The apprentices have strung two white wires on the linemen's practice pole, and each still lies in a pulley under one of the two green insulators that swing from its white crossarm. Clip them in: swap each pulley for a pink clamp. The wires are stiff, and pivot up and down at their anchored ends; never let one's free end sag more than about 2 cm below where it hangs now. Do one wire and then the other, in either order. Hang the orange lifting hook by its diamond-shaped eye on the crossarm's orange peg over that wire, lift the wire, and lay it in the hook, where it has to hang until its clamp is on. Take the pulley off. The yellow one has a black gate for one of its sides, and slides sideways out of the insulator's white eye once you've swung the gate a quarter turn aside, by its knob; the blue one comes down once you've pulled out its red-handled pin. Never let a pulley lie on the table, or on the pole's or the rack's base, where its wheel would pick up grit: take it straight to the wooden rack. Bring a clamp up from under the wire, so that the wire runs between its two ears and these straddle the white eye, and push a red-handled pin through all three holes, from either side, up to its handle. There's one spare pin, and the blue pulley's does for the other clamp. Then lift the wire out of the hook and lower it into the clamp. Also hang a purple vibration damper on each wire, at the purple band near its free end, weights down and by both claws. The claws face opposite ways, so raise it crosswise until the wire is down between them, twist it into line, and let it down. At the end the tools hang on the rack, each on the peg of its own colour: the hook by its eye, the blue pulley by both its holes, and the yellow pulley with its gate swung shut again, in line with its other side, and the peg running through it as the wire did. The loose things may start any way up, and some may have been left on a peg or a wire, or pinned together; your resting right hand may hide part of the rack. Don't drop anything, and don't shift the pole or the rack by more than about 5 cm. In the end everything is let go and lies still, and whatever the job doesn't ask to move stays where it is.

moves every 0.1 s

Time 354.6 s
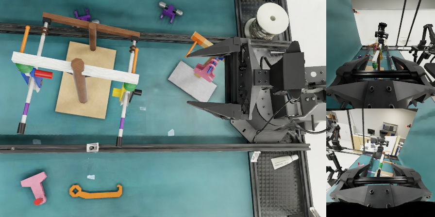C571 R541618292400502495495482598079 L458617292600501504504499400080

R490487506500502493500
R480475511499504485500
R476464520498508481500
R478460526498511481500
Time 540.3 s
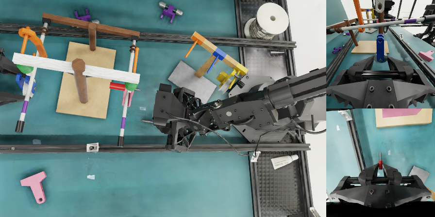C571 R540683283457590506515501599012 L462677299597521491491499400042

R504512502501500496490
R503512502501500496490
R503512502501500496490
R503512502500500496490
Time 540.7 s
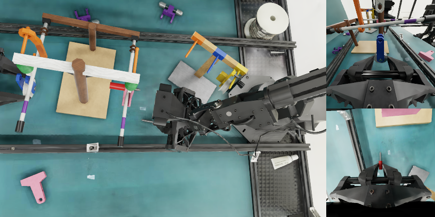C571 R540683283457590506515501599012 L462677299597521491491499400042

R503512501500500497490
R502512501500500497490
R502512502501500497490
R505516503501499495490
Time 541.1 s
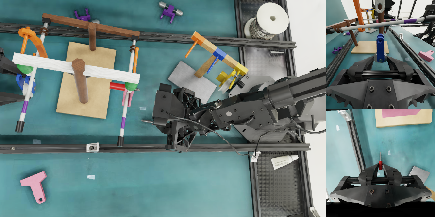C571 R540683283457590506515501599012 L462677299597521491491499400042

R507520504501499493490
R507521504501499493490
R505518503501500494490
R502510502501500497490
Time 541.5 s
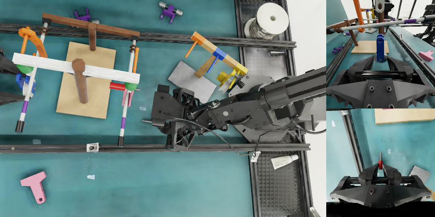C571 R541685283460591506514500599012 L462677299597521491491499400042

R500503500500500500490
R500503500
R501505500
R502508500
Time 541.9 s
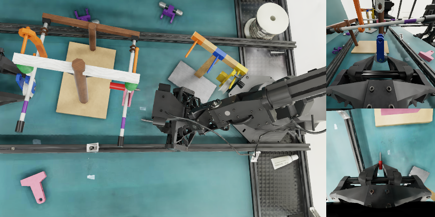C571 R540684283458590506515501599012 L462677299597521491491499400042

R502509500
R502509500
R502509500
R503509500
R503509500
R503509500
R503509500
R503509500
R503509500
R503509500
R503509500
R503508501
R502505501
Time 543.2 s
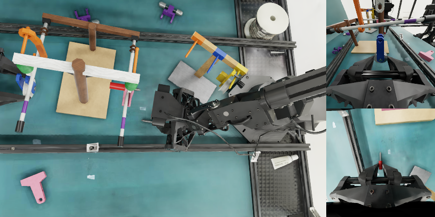C571 R541685283459591506515501599012 L462677299597521491491499400042

R501503500
R501503501
R501503501
R501503501
R500503501
R501503501
R501503501
R501503501
R501503501
R501503501500500499516 L497495492497507498490
R501503501500500499516 L494489485495514496490
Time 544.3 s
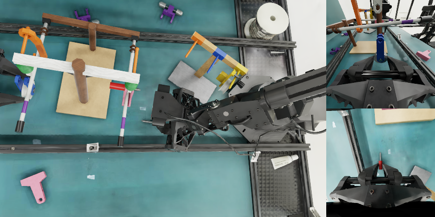C571 R541685283459591505515501599019 L461677297597520486486498401042

R501503501501500499513 L489484480494519495490
R501503501 L488480477494521494490
R506489500 L488478471495522495490
R512477499 L488478466497522497490
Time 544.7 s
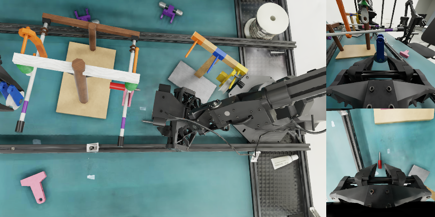C571 R542683283460591506515500599026 L456671289592514462463490408042

R510479498 L493485477499515498490
R505479495498501501500 L495486476500513499490
R502475493497502502500 L496483470499514501490
R499472492497502503500 L496482467499515502490
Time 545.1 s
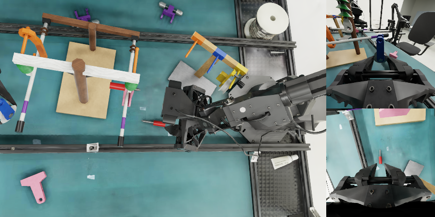C571 R545675282459591506517502598026 L454665280584512447448488415042

R489462482495505508500 L498476460498516502490
R480453474493508513500 L501469453497516503490
R475450466493510516505 L506460451495515502490
R474451465495510517505 L511454454494514502490
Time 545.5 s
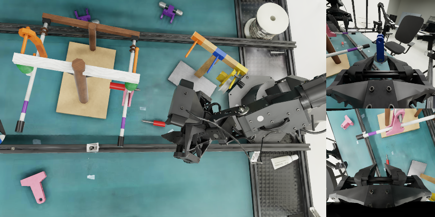C571 R539662274447585505529512595029 L452655263571513431434478428042

R475453465495510518506 L525450467495510502490
R475453466495510518500 L536448475496508502490
R479458470496509516505 L543459489500504503490
R482464474498508513500 L546471500503501503490
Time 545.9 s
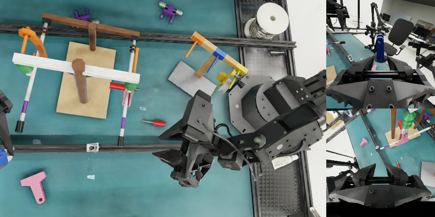C571 R532647264432573508538525589035 L461642255563515424429470436042

R484467477499507512500 L548479507505498503490
R485469477498507512500 L550487505503496505490
R485470478498507513500 L550493501502495506490
R485471478498507513500 L549496498502494507490
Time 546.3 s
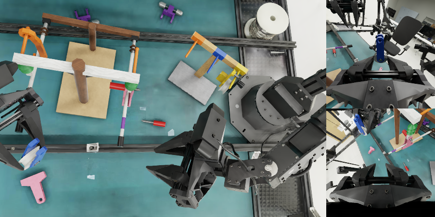C571 R527638256424564513543534584036 L476641256564524427436465432042

R483470479497506513500 L547496490500493508490
R481468481496506513500 L545496483499493509490
R481470483496506513500 L540496479498493508490
R486478487498504509500 L530493484499495504490
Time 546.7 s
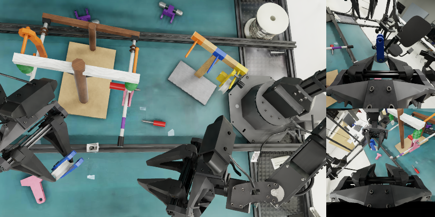C571 R522629251417554516544545578036 L487644250565534432447457427042

R488489493500501505500 L528491492500496502490
R488496497501500503500 L529490497500495501490
R487498500 L529490500501495500490
R487498501 L525489498501496499490
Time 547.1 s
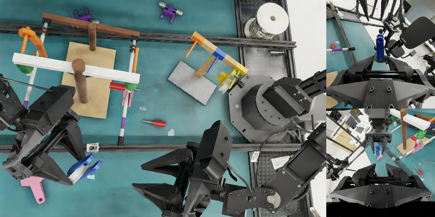C571 R520629250416552516543545578036 L494646250567538436453454424042

R489498501 L521488497500497499490
R490497501 L519488498
R491497501 L518487498500498498490
R490496501 L518487498
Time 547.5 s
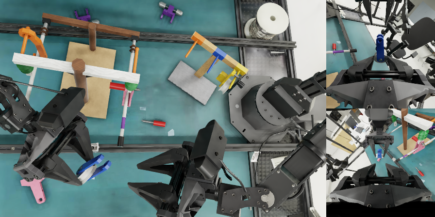C571 R518630250416552516543545578036 L498647250567540438456454423042

R491497501 L517486497500498498490
R491497501 L517487498500498498490
R492496501 L514485497500498497490
R493495501 L511485497500499497490
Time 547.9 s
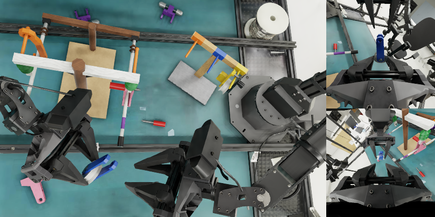C571 R517630250416552516543545578036 L500647250567542439459453422042

R494494501 L509484497500500496490
R495495501 L509484497500500496490
R495495501 L509484498500500496490
R495495501 L509484498499499496490
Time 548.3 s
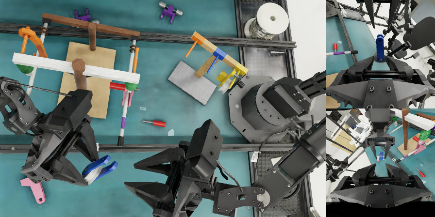C571 R517630250416552516543545578036 L500647249567543439459454422042

R495495501 L510484498499499496490
R495495501 L510485498499499496490
R496496500 L509484498499500496490
R497497500 L509484498500500496490
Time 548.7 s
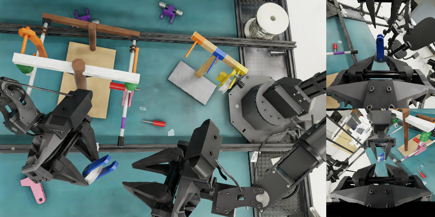C571 R516629250415551516542546578036 L500647249567543439459453422042

L509484498499500496490
L509483498499499495490
L509484498499499496490
L509485498500499496490
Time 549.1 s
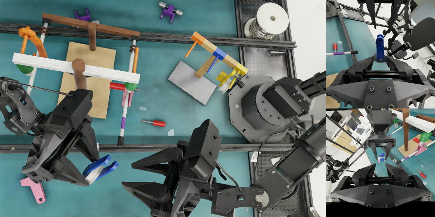C571 R516629250415551516542546578036 L501647249567543439459453422042

L508485498500500496490
L508484497499500496490
L508484497499500496490
L508484498499500496490
L508484498499499496490
L509484498499499496490
L508485498499499496490
L508485498499500496490
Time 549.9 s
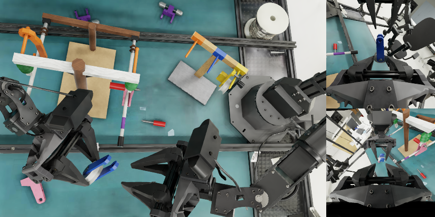C571 R516629250415551516542546578036 L501647249567542439459453422042

L508485498500500496490
L508485498500500496490
L508485498500500496490
L511479497499499494490
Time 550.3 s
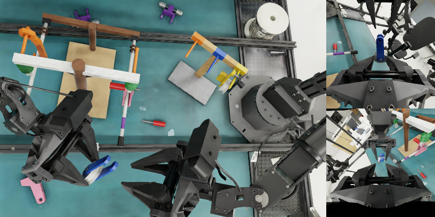C571 R516629250415551516542546578036 L500647249567543439459454422042

L514472496499499493490
L512476497499499494490
L508482497499500495490
L505487498499500497490
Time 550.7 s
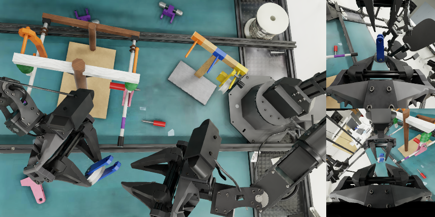C571 R516629250415551516542546578036 L502646249568541439458454422042

L504490499
L504491499
L504490498
L505490499
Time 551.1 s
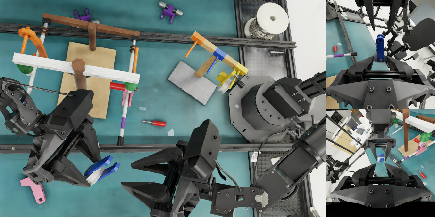C571 R516629250415551516542546578036 L501646249568541439458454422042

L505490499
L505490499
L505490499
L505490499
L505490499
L505490499
L505491499
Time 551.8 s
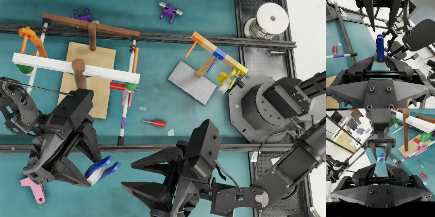C571 R516629250415551516542546578036 L502645249568540439458454422042

L504492499
L502494500
L502495499
L502495499
L502495499
L501496499
L501496499
L501496499
L501496499
L501496499
L501496499
L501497500
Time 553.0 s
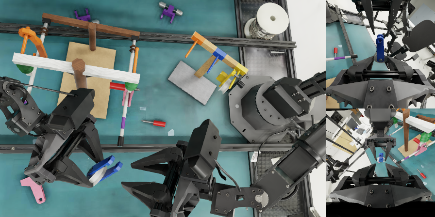C571 R516629250415551516542546578036 L503644249569539439457454422042

hold
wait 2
R493505502
R487508502499501501500
R488508503
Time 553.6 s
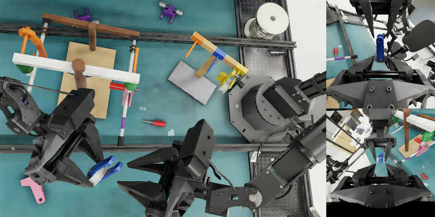C571 R514631251415550517543546578036 L503644249569539439457454422042

R489506503
R489505502
R490505502
R491504503
